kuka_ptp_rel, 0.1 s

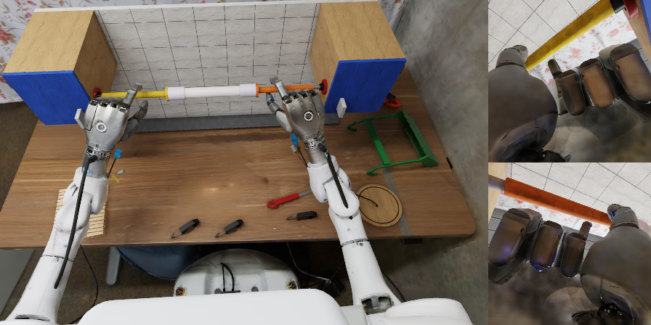R joints -61 -13 -3 -100 -87 13 -45, 589 -114 331, 91 40 -12, -20 15 -97, 31, tips -46 -144 240, -43 -184 240, -19 -147 138, 2 -150 134, 22 -156 126. L joints 62 33 4 -99 78 -5 50, 581 217 329, 95 -24 -19, 21 7 97, 32, tips -73 147 226, -72 189 226, -35 155 128, -17 158 123, 1 165 116. Camera 19 -17 903, 52 -2 -85, -5 -100 0

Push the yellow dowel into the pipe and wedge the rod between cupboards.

R: PTP_REL {A1 0.04, A2 -0.07, A3 0.00, A4 0.01, A5 0.03, A6 0.09, A7 0.02}
R: GRIP(36.8)
L: PTP_REL {A1 -0.03, A2 -0.10, A3 0.07, A4 0.02, A5 0.03, A6 0.18, A7 0.04}
L: GRIP(37.3)
